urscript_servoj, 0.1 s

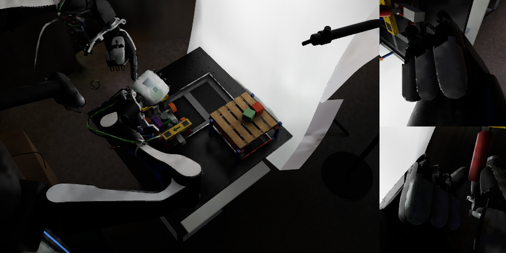R joints -24 -94 45 -110 -76 67, 392 115 131, 19 85 -50, -97 7 -25, 15, tips 37 92 69, 37 51 73, 23 74 6, 39 72 -7, 54 70 -20. L joints 22 -54 94 -41 64 22, 391 204 144, -2 -100 3, 30 -4 -95, 88, tips 30 -130 77, 33 -17 81, 19 -74 13, 34 -73 0, 48 -73 -14. Camera 27 -540 1142, 33 39 -86, 76 -65 0
servoj([-0.4250, -1.6343, 0.7767, -1.9146, -1.3329, 1.1666]) # right
rq_move(214) # right
set_thumb([0.037, 0.092, 0.069]) # right
set_index([0.037, 0.051, 0.073]) # right
set_middle([0.023, 0.074, 0.006]) # right
set_ring([0.039, 0.072, -0.007]) # right
set_little([0.054, 0.070, -0.020]) # right
servoj([0.3861, -0.9490, 1.6359, -0.7206, 1.1159, 0.3839]) # left
rq_move(20) # left
set_thumb([0.030, -0.130, 0.077]) # left
set_index([0.033, -0.017, 0.081]) # left
set_middle([0.019, -0.074, 0.013]) # left
set_ring([0.034, -0.073, 0.000]) # left
set_little([0.048, -0.073, -0.014]) # left

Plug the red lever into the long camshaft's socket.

servoj([-0.4398, -1.6384, 0.7893, -1.9264, -1.3280, 1.1746]) # right
rq_move(255) # right
servoj([0.3856, -0.9539, 1.6379, -0.7246, 1.1215, 0.3902]) # left
rq_move(8) # left
set_thumb([0.030, -0.129, 0.077]) # left
set_ring([0.034, -0.073, -0.001]) # left
